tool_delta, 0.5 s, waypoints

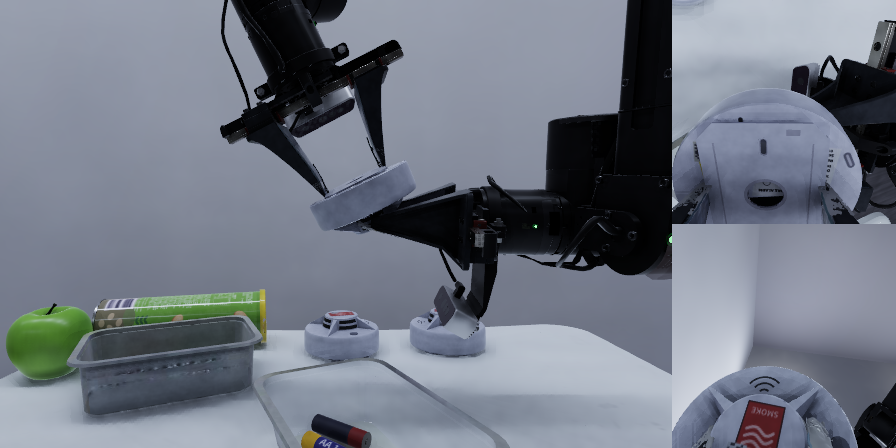R 40 11 389, -99 -3 12, -12 12 -99, 42. L 12 -33 387, 43 90 7, 90 -42 -6, 51. Camera 183, 0 4 100, 100 2 0

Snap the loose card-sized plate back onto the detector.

R498499501500499499458 L499500498501499500460
